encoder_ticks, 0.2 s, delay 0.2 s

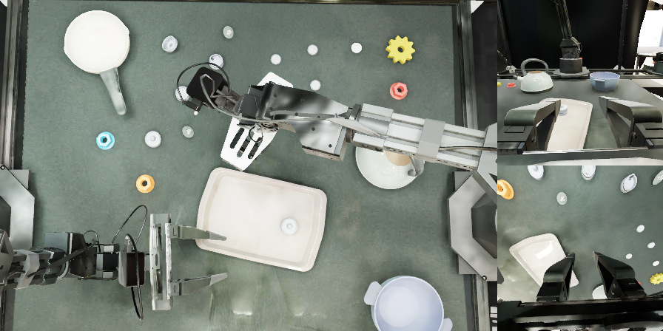R joints -17 25 -6 -3 64 13, 150 -12 79, 5 9 -99, 87 -50 0, 34. L joints -16 28 57 -16 -88 2, -55 41 96, 1 -100 8, -100 -1 0, 51. Camera 7 17 856, 11 -3 -99, 0 -100 3
1850,2333,1980,2019,2780,2199,34,1860,2365,2699,1870,1042,2072,51

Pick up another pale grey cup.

1789,2415,1851,2031,2803,2069,36,1861,2365,2699,1870,1042,2072,51
